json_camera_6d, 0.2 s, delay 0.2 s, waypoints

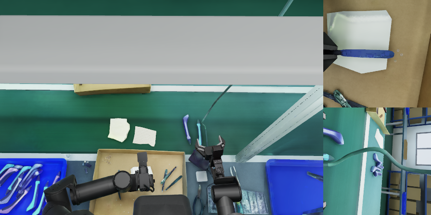R 236 148 1283, -13 -76 64, 99 -14 3, 107. L -77 387 1260, 1 41 91, 99 -11 4, 7. Camera 1356, 0 -41 -91
{"right": {"position": [0.236, 0.148, 1.283], "rotation": [-0.061, -0.638, -0.767, 0.990, -0.135, 0.034], "gripper": 0.107}, "left": {"position": [-0.077, 0.387, 1.260], "rotation": [-0.114, -0.905, 0.409, 0.993, -0.107, 0.041], "gripper": 0.007}}

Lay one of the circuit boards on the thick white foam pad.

{"right": {"position": [0.236, 0.148, 1.283], "rotation": [-0.061, -0.638, -0.767, 0.990, -0.135, 0.034], "gripper": 0.107}, "left": {"position": [-0.071, 0.391, 1.271], "rotation": [-0.120, -0.905, 0.408, 0.993, -0.112, 0.044], "gripper": 0.000}}
